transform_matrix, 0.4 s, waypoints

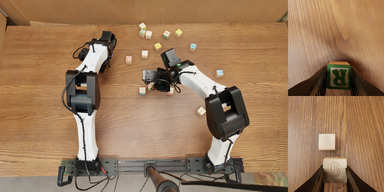R 364 -11 58, 7 52 -85, 100 -3 6, 30. L 487 280 26, 13 48 -87, 97 -25 0, 29. Camera 26 37 893, 32 -1 -95, -1 -100 0
right matrix: -0.011 0.998 0.066 0.364 0.854 -0.025 0.520 -0.011 0.520 0.062 -0.852 0.058; gripper: 0.030
left matrix: 0.221 0.967 0.125 0.487 0.840 -0.254 0.480 0.280 0.496 -0.001 -0.868 0.026; gripper: 0.029

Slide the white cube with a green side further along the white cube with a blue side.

right matrix: -0.005 1.000 0.006 0.354 0.864 0.002 0.503 -0.002 0.503 0.008 -0.864 0.027; gripper: 0.020
left matrix: 0.220 0.967 0.127 0.487 0.840 -0.254 0.480 0.280 0.497 0.001 -0.868 0.026; gripper: 0.018
